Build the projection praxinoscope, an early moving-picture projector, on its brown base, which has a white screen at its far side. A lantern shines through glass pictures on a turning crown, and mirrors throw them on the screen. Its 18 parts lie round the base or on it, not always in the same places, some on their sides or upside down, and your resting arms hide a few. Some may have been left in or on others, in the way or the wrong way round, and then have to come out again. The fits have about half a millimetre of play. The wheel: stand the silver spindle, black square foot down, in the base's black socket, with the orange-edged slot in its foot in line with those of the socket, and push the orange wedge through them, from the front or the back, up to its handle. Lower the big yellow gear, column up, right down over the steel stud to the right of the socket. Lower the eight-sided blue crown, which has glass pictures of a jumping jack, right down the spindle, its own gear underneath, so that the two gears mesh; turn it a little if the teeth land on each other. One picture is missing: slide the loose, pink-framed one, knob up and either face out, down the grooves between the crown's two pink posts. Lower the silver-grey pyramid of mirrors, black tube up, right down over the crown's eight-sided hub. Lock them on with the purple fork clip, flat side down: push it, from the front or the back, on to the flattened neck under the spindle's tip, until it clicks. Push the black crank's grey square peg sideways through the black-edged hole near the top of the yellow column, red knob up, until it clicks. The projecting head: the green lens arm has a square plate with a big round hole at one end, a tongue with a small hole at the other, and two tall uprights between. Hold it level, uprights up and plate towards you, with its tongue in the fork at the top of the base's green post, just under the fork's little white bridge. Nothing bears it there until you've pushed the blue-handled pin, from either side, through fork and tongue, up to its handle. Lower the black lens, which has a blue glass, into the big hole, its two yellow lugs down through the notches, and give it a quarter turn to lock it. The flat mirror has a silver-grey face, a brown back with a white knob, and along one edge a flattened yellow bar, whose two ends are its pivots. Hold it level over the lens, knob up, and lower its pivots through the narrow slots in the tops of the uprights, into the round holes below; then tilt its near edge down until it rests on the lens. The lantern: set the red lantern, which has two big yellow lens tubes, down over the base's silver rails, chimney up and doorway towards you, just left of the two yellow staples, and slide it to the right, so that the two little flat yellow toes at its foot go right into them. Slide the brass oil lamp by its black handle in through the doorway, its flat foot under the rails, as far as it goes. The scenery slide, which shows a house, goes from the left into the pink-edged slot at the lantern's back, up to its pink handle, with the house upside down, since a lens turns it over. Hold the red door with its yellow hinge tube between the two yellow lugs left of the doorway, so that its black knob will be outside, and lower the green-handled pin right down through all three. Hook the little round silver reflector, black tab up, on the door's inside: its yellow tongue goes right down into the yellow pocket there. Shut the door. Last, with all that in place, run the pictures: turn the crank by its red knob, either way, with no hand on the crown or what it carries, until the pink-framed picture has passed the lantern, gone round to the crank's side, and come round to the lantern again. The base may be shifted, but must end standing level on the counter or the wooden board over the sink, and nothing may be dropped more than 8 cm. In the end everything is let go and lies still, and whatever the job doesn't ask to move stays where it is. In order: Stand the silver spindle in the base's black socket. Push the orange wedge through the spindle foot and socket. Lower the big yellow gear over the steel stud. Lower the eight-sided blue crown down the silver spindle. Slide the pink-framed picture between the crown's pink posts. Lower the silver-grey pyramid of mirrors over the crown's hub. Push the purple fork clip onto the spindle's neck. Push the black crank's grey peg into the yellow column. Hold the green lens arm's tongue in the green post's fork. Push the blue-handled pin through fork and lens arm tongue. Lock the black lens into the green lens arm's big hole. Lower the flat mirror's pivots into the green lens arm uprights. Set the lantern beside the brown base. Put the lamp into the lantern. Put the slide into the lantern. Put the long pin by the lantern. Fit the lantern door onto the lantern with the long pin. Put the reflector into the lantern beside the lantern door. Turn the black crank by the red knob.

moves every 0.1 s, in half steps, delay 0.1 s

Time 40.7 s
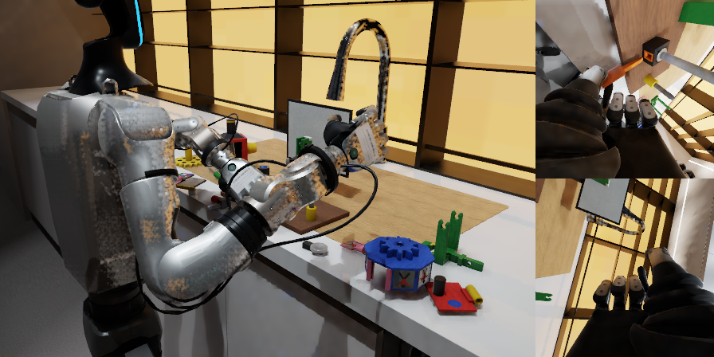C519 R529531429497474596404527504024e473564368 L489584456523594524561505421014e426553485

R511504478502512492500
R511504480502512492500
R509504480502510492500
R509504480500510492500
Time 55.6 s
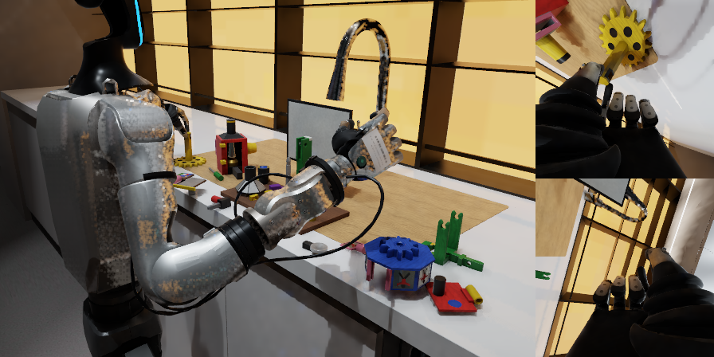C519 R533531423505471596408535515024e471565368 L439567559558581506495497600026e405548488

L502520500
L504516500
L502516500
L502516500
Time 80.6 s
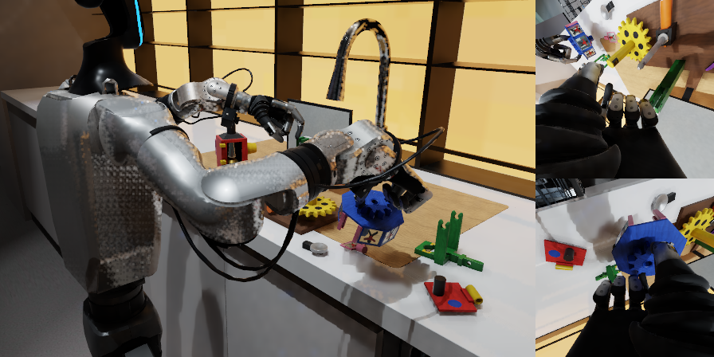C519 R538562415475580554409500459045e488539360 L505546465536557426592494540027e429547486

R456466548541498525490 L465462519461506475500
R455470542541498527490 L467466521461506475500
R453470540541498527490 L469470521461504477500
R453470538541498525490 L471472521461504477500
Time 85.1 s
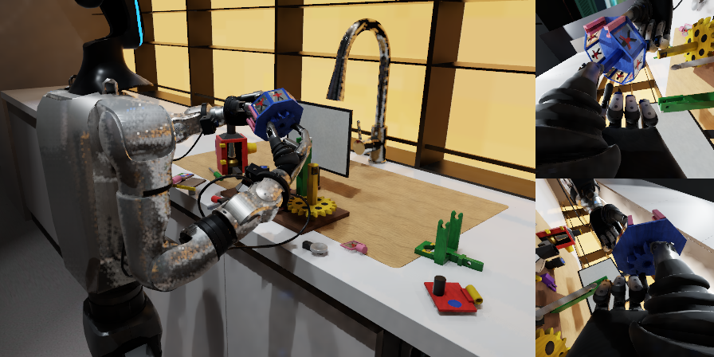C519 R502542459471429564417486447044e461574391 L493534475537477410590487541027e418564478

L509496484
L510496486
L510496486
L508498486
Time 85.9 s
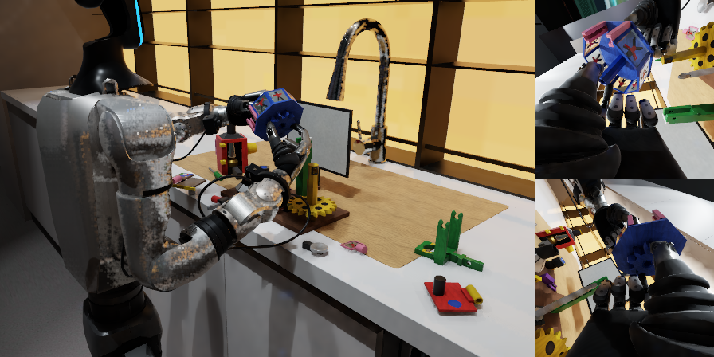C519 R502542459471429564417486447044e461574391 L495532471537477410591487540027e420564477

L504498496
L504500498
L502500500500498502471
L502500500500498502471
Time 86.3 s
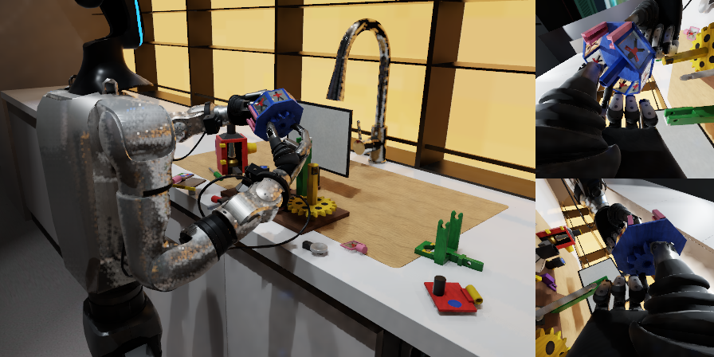C519 R502542459471429564417486447044e461574391 L495532470537477410590487541021e420564477

L502500498500500502488
L502500498500500500489
L502500498500500500489
hold
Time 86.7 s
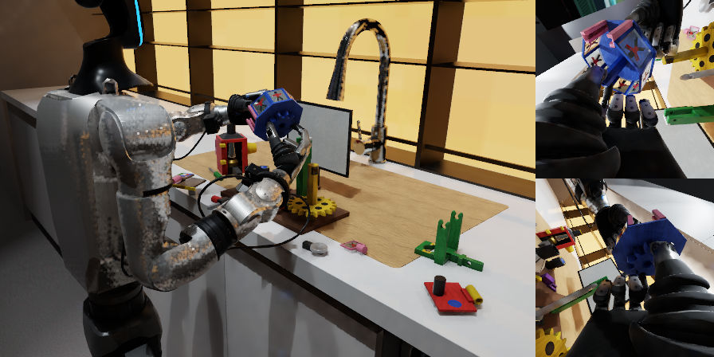C519 R502542459471429564417486447044e461574391 L495532470538477410590487541015e420564477

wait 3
R500500500500500500515
R500500500500500500515
R502502496500500500510
R504502492
R507504484 L498498502
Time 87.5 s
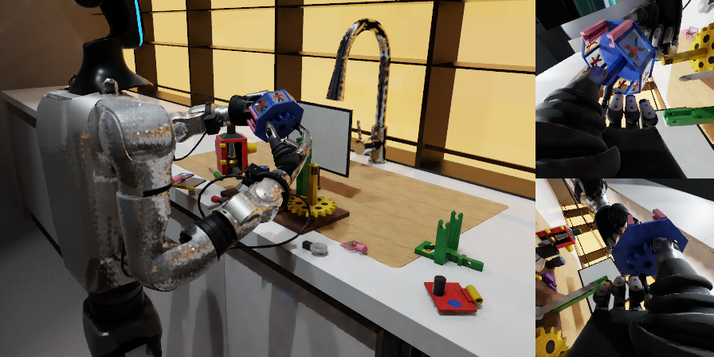C519 R502542459472429564416486447052e461574390 L496532469538477410590488541015e420564477

R511506478 L498498502
R513508480 L498498504
R513508482 L500498506
R511508484 L500500504
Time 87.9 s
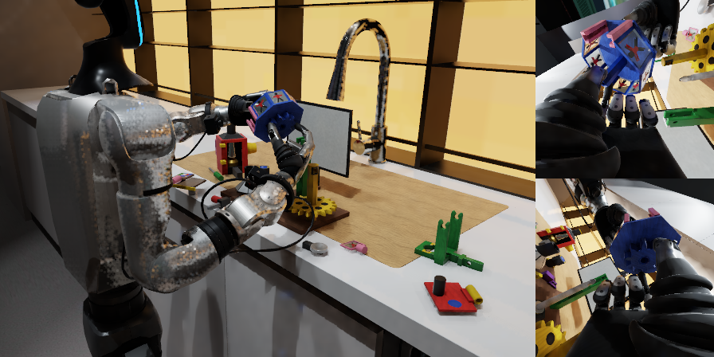C519 R503542457471428563417487446052e461574389 L496532469537478410591488540015e420564477

R511510482
R513510482
R513510482
R509508484
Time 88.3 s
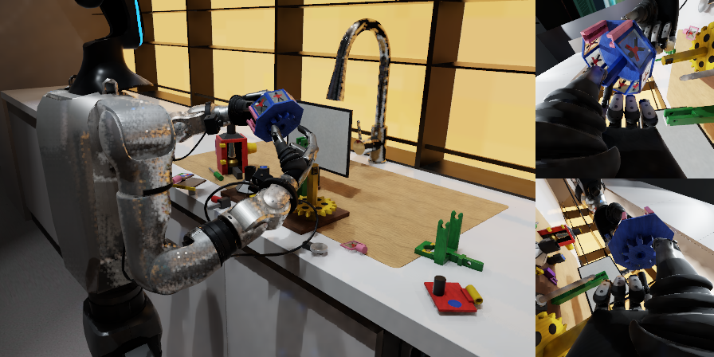C519 R505543455471428563417487446052e462574388 L496532470538477410590487541015e420564477

R506508490
R504506494
R504506494
R504504494
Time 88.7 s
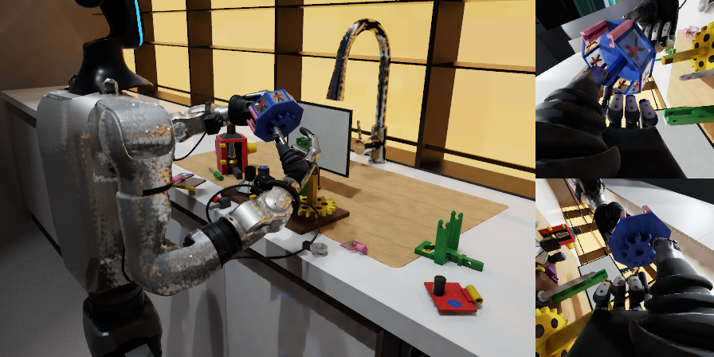C519 R505543454471428563417486446052e462574388 L496532470538477410590487541015e420564477

R504504494
R502504496
hold
hold
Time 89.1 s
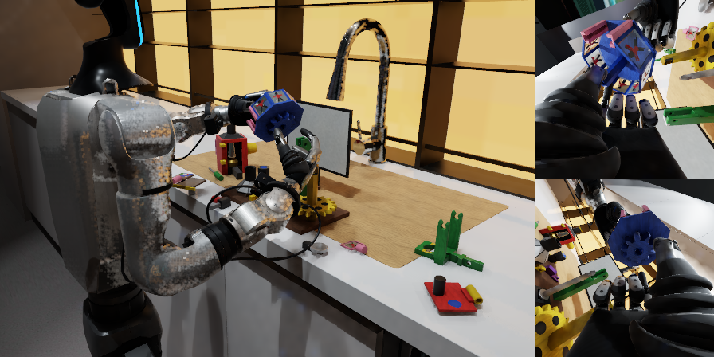C519 R506543453471428563417486446052e462574387 L496532470538477410590487541015e420564477

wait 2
R515492481496508494500 L508502502512498508490
R529484463492516488500 L518506503525496517490
R542474447487524482500 L522510505531494523490
R548472442487528478500 L522514505529494525490
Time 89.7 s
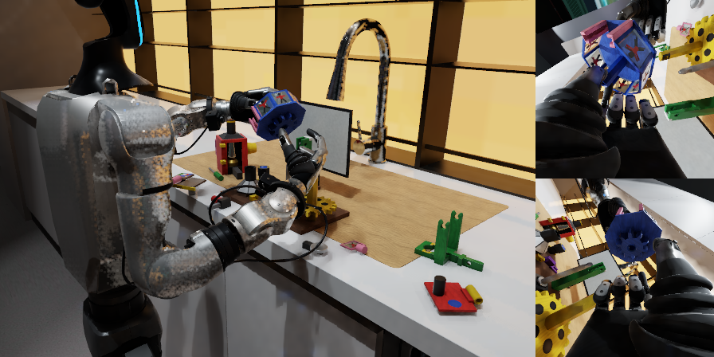C519 R509543449472432568413488452052e463573385 L497532470540488409590488541015e421561480

R539478457489522484500 L514512504521496517490
R537482459489524482500 L512510502523496519490
R541484457485528478500 L512510506527496521490
R543484457483534475500 L512508508533494525490
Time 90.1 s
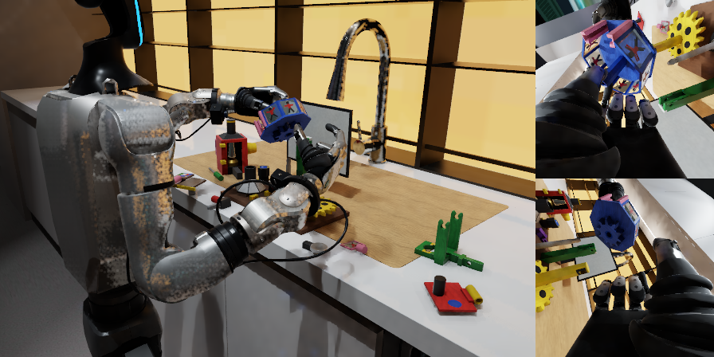C519 R517539440476441577406496467052e466572380 L500533471543510410590492542015e423555484

R539484459483536473500 L512510508533494525490
R531486465481536473500 L510510508533492525490
R527486469481536471500 L510508506533492525490
R525484473481536471500 L508510506533492525490
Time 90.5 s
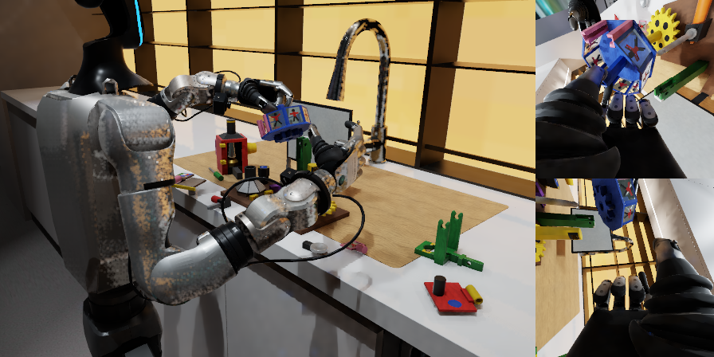C519 R522537435482451585402506483052e467571377 L502534471542531415590495543015e426547487

R523484473481536471500 L508512508533490525490
R525482469481538471500 L510516508533490525490
R525482467481536473500 L510518508531490523490
R521484475487526478500 L508516510523490517490
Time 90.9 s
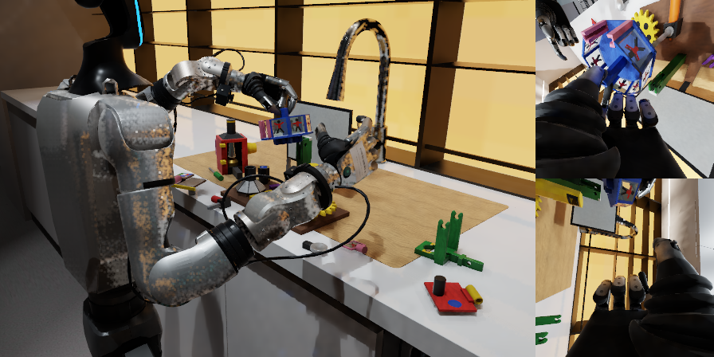C519 R527535431493462592402521501052e467570375 L504535470538553425589499545015e429539489

R517488477489518484500 L506514510514492514490
R517490477492514488500 L506512508512492510490
R519490477494514490500 L506508508510494506490
R519492479494512492500 L506506510510494504490
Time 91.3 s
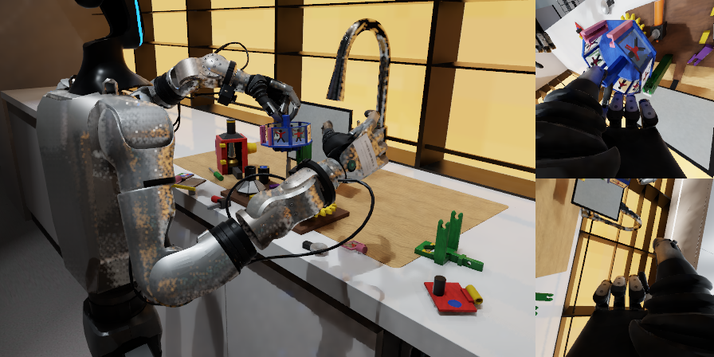C519 R529533427499467595405529509052e468569374 L505539470535564431588502547015e432536489

R517492481494512492500 L506502508510494504490
R517490483494512492500 L506500508510494504490
R515490483496512492500 L506502508508494504490
R514492486496510492500 L506500510506494502490
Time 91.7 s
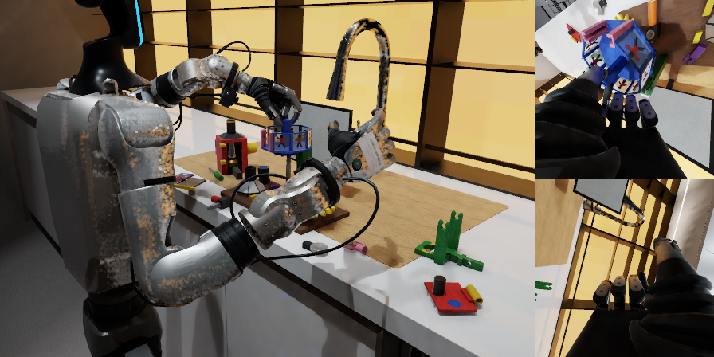C519 R531532425502470595406532513052e469569373 L505541469533569436588503548015e433535488

R510494488498508494500 L506496510504496500490
R508494492498506496500 L504492510
R506494494 L504490508
R506496494 L504488508
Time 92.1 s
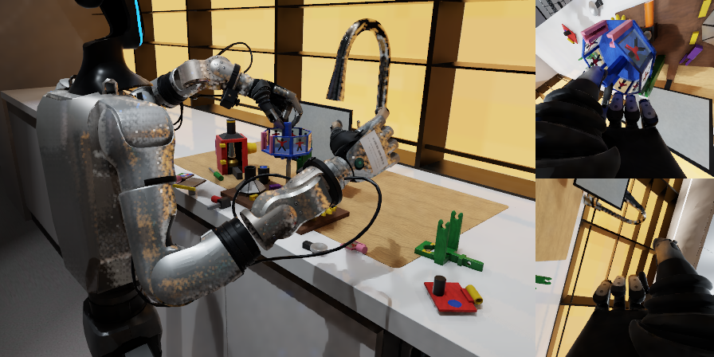C519 R532532424504470595407533514052e469568373 L506542470532570437588503548015e433534488

R506496494 L504488508
R504496496 L502492506
R504498498 L502494504
L500494502
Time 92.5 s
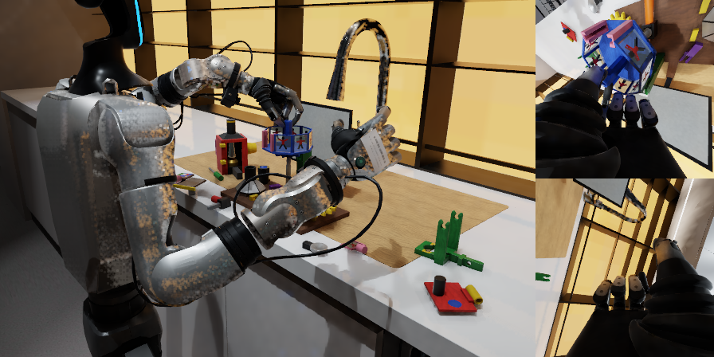C519 R533531423505471596407534515052e470568373 L506541470533570437587502549015e433534488

hold
hold
hold
hold
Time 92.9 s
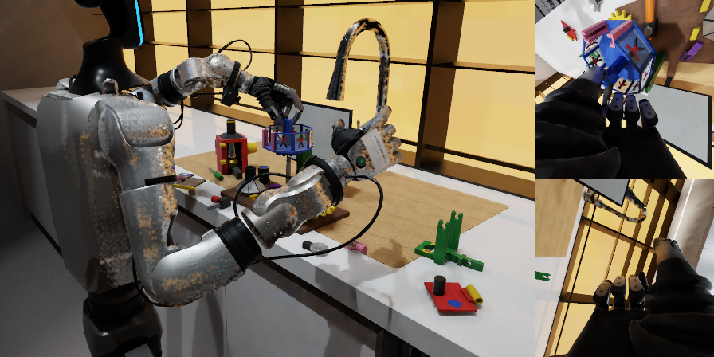C519 R533531423505471596407535515052e470568373 L506540470534570437587502549015e433534488

L500502500
hold
L500504500
L500506500
L500506500
L502506500
L502506500500498502490
L502508500
L500510502
L500508502
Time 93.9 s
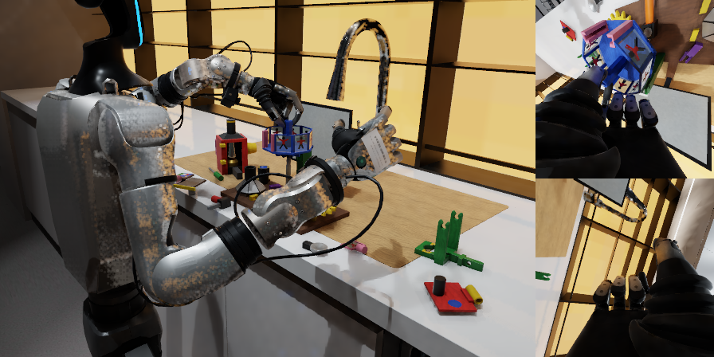C519 R533531423505471596407535515052e470568373 L506541470534570438587502550015e434534488

L500510500
L500510500
L502514500
L502516500
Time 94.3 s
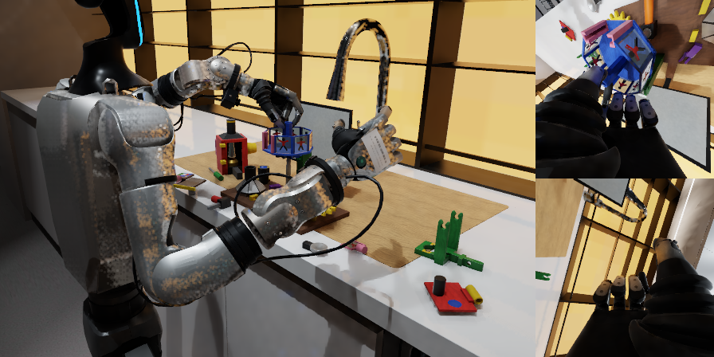C519 R533531423505471596407535515052e470568373 L506542470534570438586502550015e433535488

L502518500
L500520500
L500518498
L500518496
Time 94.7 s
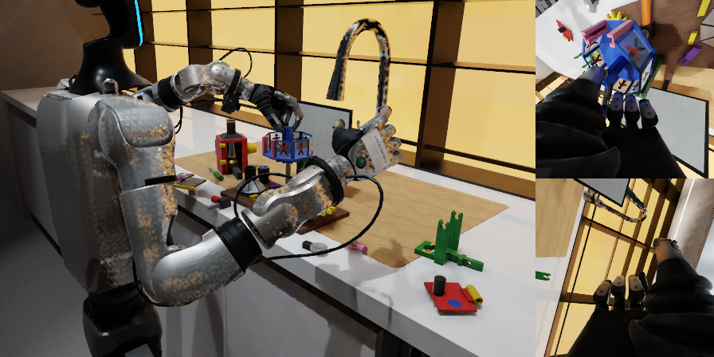C519 R533531423505471596407535515052e470568373 L506544471534570438586503550015e433536488

L502518498
L502518496
L502518496
L502520498
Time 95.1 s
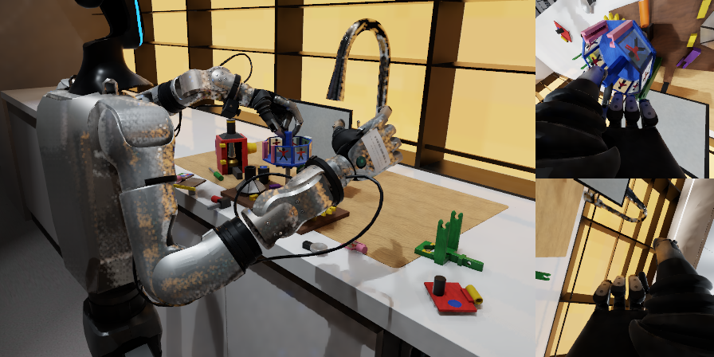C519 R533531423505471596407535515052e470568373 L506547471534570438586503551015e432538488

L500520496
L500518496
L502518496
L502518498
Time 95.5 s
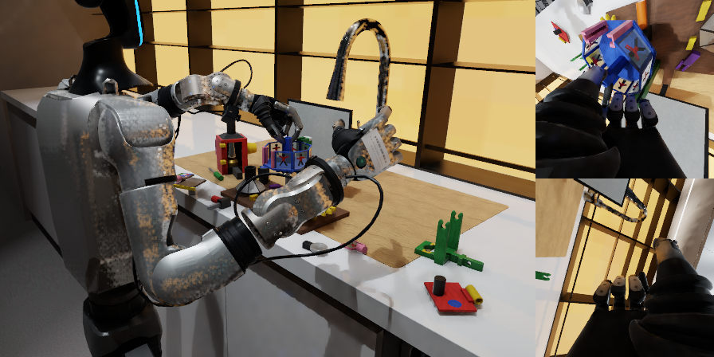C519 R533531423505471596407535515052e470568373 L506550471534570438586502550015e432540488

L500520498
L500520498
L500518498
L502518498
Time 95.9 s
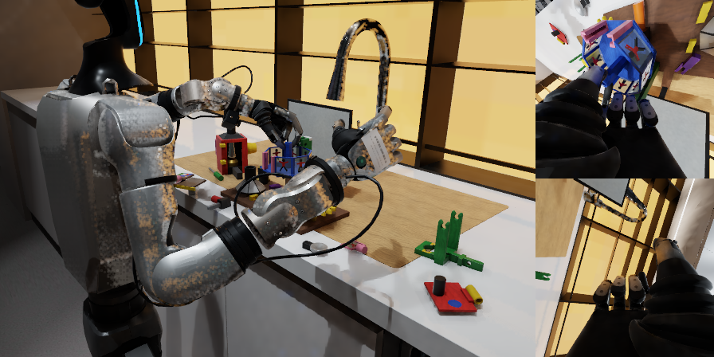C519 R533531423505471596407535515052e470568373 L506553471534570438586502550015e431542487

L502520498
L500522498
L500520498
L500520498
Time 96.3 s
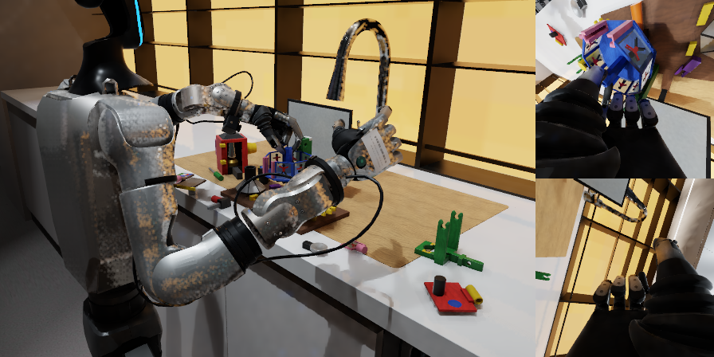C519 R533531423505471596407535515052e470568373 L506555470534570438587502550015e431543487

L500520498
L500520500
L502520500
L502520500
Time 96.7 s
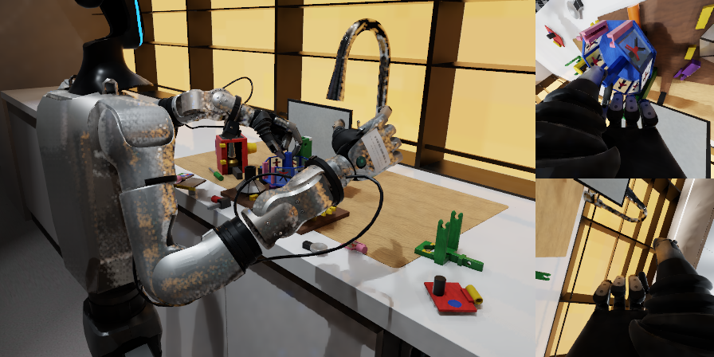C519 R533531423505471596407535515052e470568373 L506557470534570438587502550015e430544487

L500520500
L500520500
L500520500
L502520500
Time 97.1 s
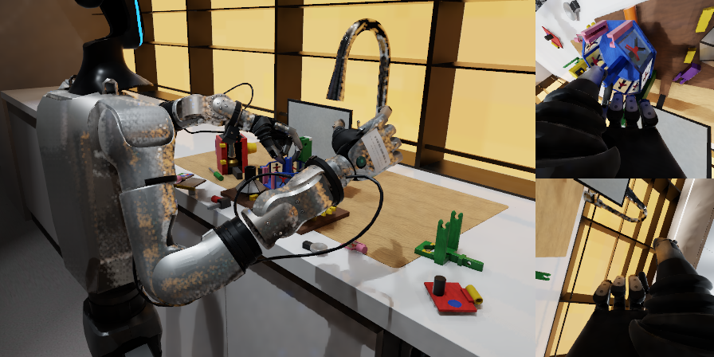C519 R533531423505471596407535515052e470568373 L506560470534570438587502550015e430546486

L502520500
L500520500
L500518500
L500516500
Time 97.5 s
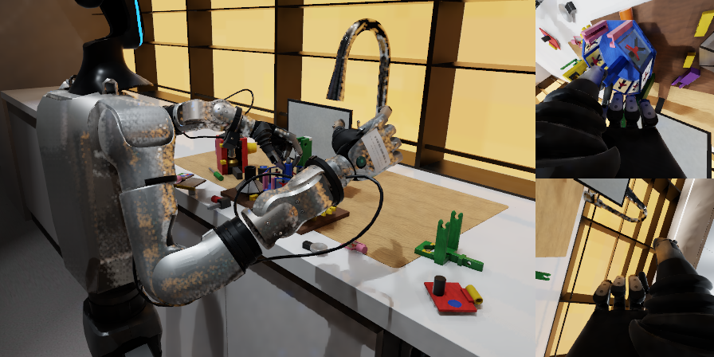C519 R533531423505471596407535515052e470568373 L506563470534570437587503550015e429547486

L502512500
L502508500
L500506500
L500500500
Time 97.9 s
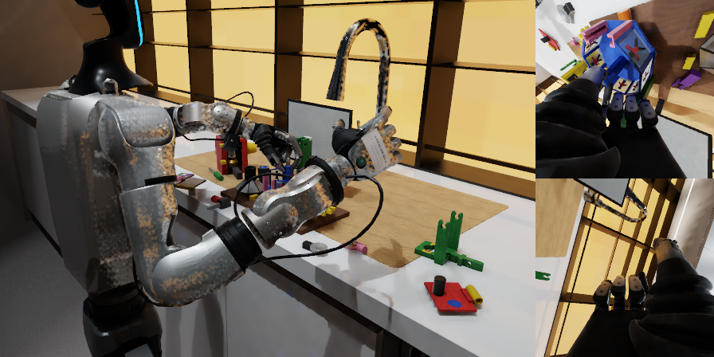C519 R533531423505471596407535515052e470568373 L506564470534570437587502549015e429548486

hold
hold
hold
hold
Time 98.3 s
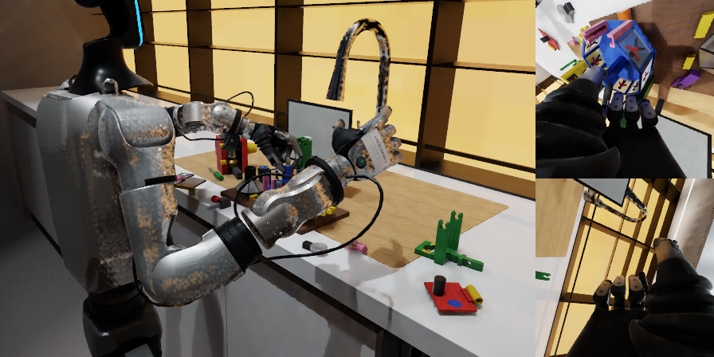C519 R533531423505471596407535515052e470568373 L506564470534570438587503550015e429548486

L500500500500500500517
L500500500500500500517
L500500500500502500509
L498504498
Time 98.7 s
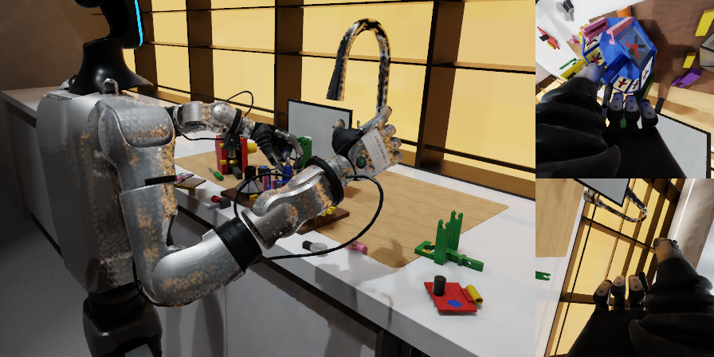C519 R533531423505471596407535515052e470568373 L506563470535570438586502550023e429548486

L498504498
L498504498
L496500502
L496496506
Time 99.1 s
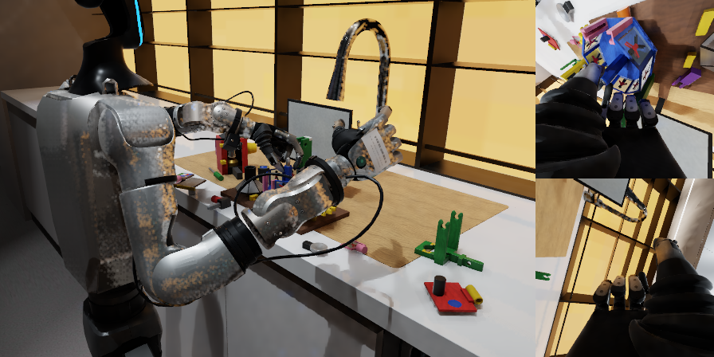C519 R533531423505471596407535515052e470568373 L506564470534571438587502550023e429547486

L492486510
L490478512
L487470518
L487466518
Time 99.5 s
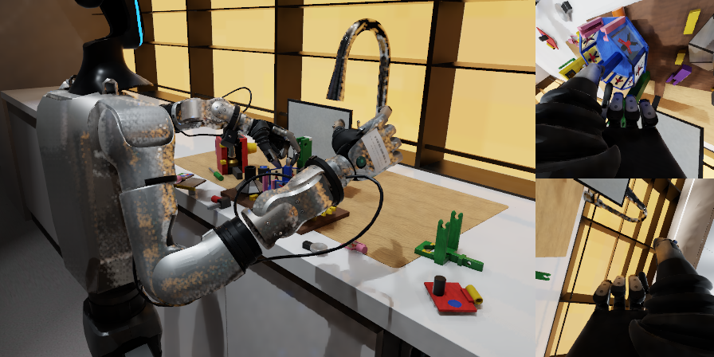C519 R533531423505471596407535515052e470568373 L505562473533571438587503550023e428546487

L492476512
L498486502
L500494498
L500496500
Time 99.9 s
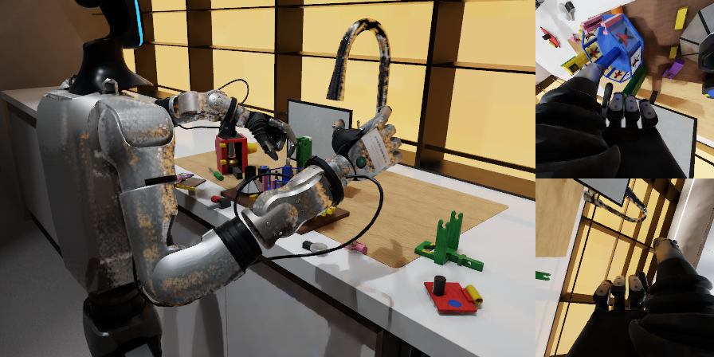C519 R533531423505471596407535515052e470568373 L503559475533571438587503549023e426544488

L500496500
L500496500
hold
hold
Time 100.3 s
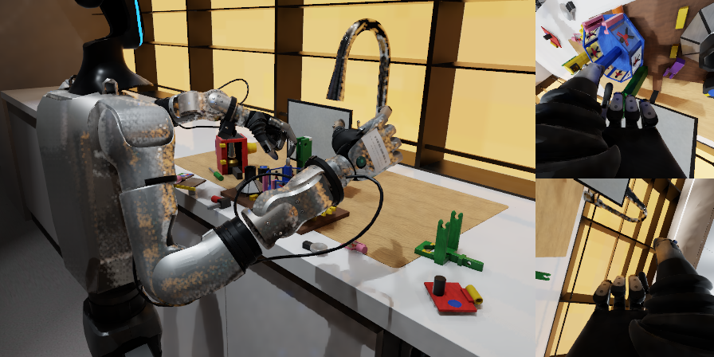C519 R533531423505471596407535515052e470568373 L503558475533571437587503549023e426544488

hold
hold
R504524502488496500470 L482494513496494490500
R508548504476494501470 L465488527491488480500
R512566506464490501488 L455478538489482470500
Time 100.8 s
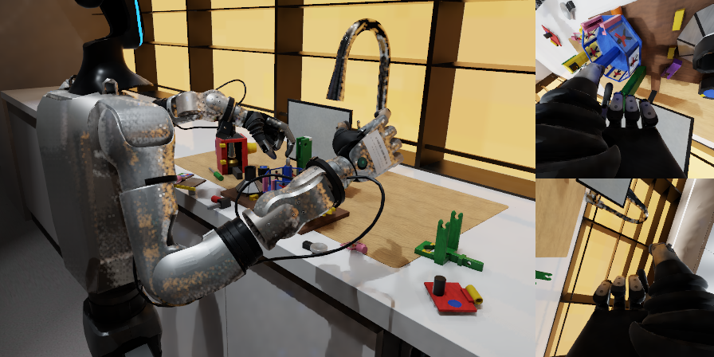C519 R533533423504474597407535513032e470568372 L501559477537569437586502552023e423545488

R512574508458488503500 L455466536489482464500
R510570508456488504500 L455462538489482462500
R508568506456490504500 L455460538489480460500
R506558504458490503500 L457458537489480460500
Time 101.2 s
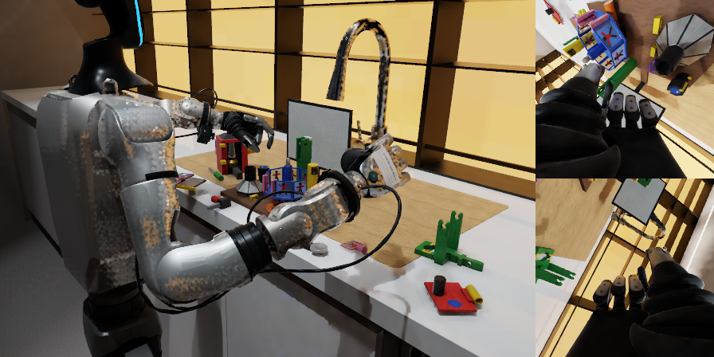C519 R535545424497498600407536498025e473565369 L492556485556555438578491563023e410550488

R504554502458490503500 L457458537489480462500
R504546502458488503500 L457460537489480462500
R504542502456490504500 L457462535489480462500
R506536500456490504500 L457464535489480462500
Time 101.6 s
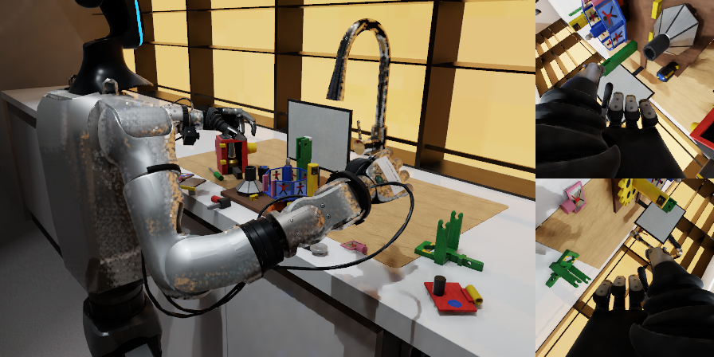C519 R536553425490524597407533482025e476561366 L484552492574537444565482574023e399554483

R506534500458490503500 L457466535489480462500
R506534498458490503500 L455468534489480462500
R506536498458492503500 L453470536487480464500
R508542498458492503500 L451472536487480464500
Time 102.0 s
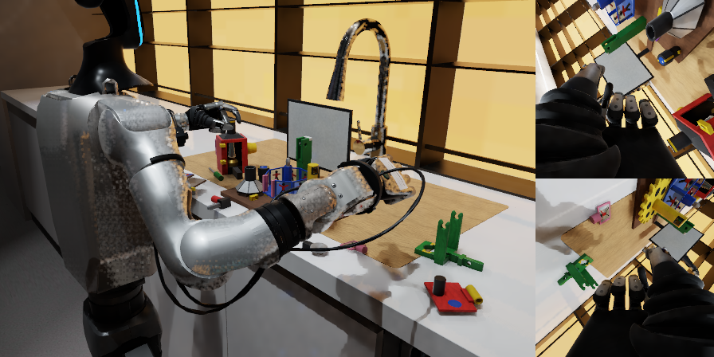C519 R536560425482551584409524466025e482555364 L475546499588513454548474584023e392559477

R510548498458492503500 L451474538487478464500
R512562498456492504500 L447476538487478466500
R512574498456492502500 L445478538487480466500
R508554496472496501500 L463488523489488478500
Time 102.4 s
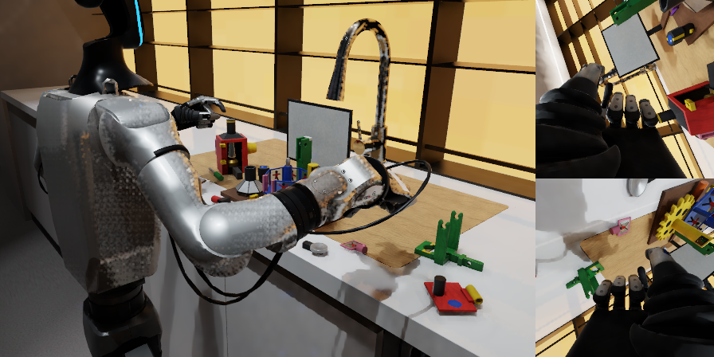C519 R537569426476570567412513455025e486551365 L466542506593490466530473591023e389563471

R508548496478496501500 L467490523491488480500
R508544498482496501500 L467492523491488482500
R510544500482496501500 L463494525489488482500
R506532498488498500500 L474498515492494488500
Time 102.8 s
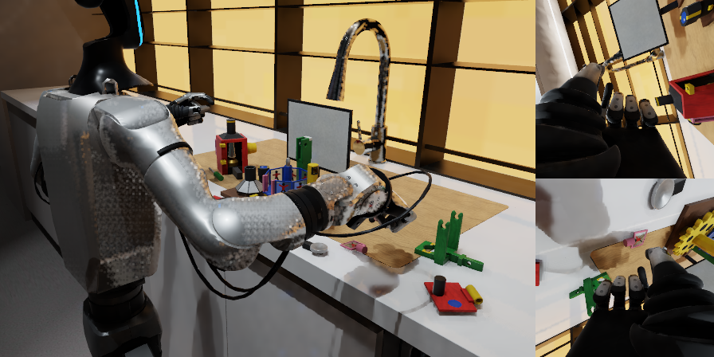C519 R538576426473577558413507451025e488551367 L460539510594479473521473594024e389565468

R506516498494500500500 L480500511492496490500
R504504498 L482502511494496492500
R506498498 L482504511494496494500
R506496498 L484504509494496494500
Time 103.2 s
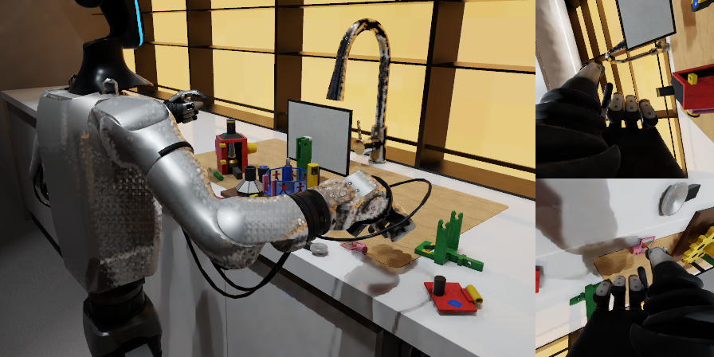C519 R538580426472579554414504450025e489551368 L456538514593472478515475596024e389566467

R506496498 L488506504494498496500
R506496500 L488506504494498496500e490496496
R504494500 L488506506494498496500
R504494500 L490506504494498496500
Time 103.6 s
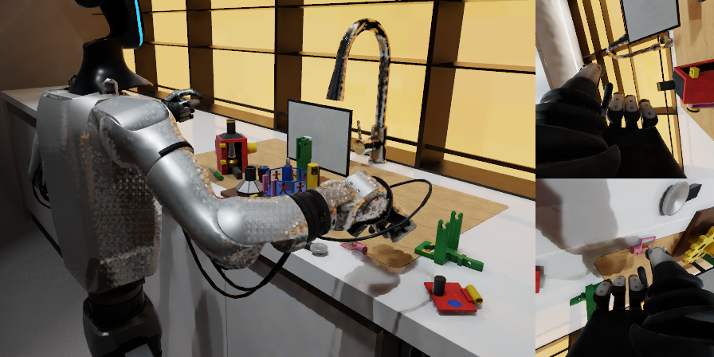C519 R538580426472579554414504450025e489551368 L454537515593468481512476596024e388566466

R502496500 L496508500
L498508498
L500510498
L500510498
